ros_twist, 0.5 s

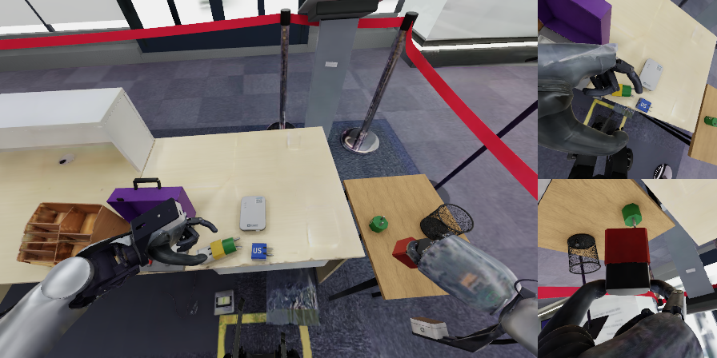R 327 -343 218, 71 -37 -59, 59 77 23, 44, tips 73 91 130, 62 147 131, 38 110 68, 21 117 74, -1 120 70. L 375 116 192, -24 -88 -40, -91 6 41, 66, tips 54 -71 138, 46 -161 139, 17 -116 74, -1 -125 83, -22 -128 77. Camera 227 -33 638, 58 1 -82, -3 -100 -3

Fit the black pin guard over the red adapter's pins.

right_twist: {linear: {x: -0.006, y: -0.110, z: -0.097}, angular: {x: -0.09, y: 0.14, z: -0.43}}
right_gripper: {position: 0.030}
right_thumb: {thumb_x: 0.000, thumb_y: 0.000, thumb_z: 0.000}
right_index: {index_x: 0.000, index_y: 0.000, index_z: 0.000}
right_middle: {middle_x: 0.000, middle_y: 0.000, middle_z: 0.000}
right_ring: {ring_x: 0.000, ring_y: 0.000, ring_z: 0.000}
right_little: {little_x: 0.000, little_y: 0.000, little_z: 0.000}
left_twist: {linear: {x: 0.004, y: 0.036, z: -0.053}, angular: {x: 0.42, y: -0.17, z: 0.10}}
left_gripper: {position: 0.070}
left_thumb: {thumb_x: 0.000, thumb_y: 0.000, thumb_z: 0.000}
left_index: {index_x: 0.000, index_y: 0.000, index_z: 0.000}
left_middle: {middle_x: 0.000, middle_y: 0.000, middle_z: 0.000}
left_ring: {ring_x: 0.000, ring_y: 0.000, ring_z: 0.000}
left_little: {little_x: 0.000, little_y: 0.000, little_z: 0.000}
